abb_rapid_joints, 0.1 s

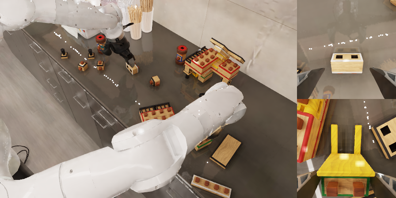R joints 15 -67 -58 -43 63 11 67, 564 -267 36, 2 14 -99, 97 -24 -1, 63. L joints -22 -71 58 -55 32 -51 -8, 614 215 65, 25 -4 -97, 16 99 0, 74. Camera 133 -458 807, 42 46 -78, 74 -67 0
T_ROB_R: MoveAbsJ [14.6,-66.5,-57.9,-43.3,63.3,11.2,66.6], vmax, fine, tool0;
T_ROB_R: g_MoveTo 62.8;
T_ROB_L: MoveAbsJ [-22.0,-70.8,58.4,-55.5,31.9,-50.5,-8.2], vmax, fine, tool0;
T_ROB_L: g_MoveTo 73.6;

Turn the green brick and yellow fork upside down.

T_ROB_R: MoveAbsJ [13.1,-66.7,-57.7,-42.9,63.4,10.8,65.5], vmax, fine, tool0;
T_ROB_R: g_MoveTo 21.6;
T_ROB_L: g_MoveTo 74.7;
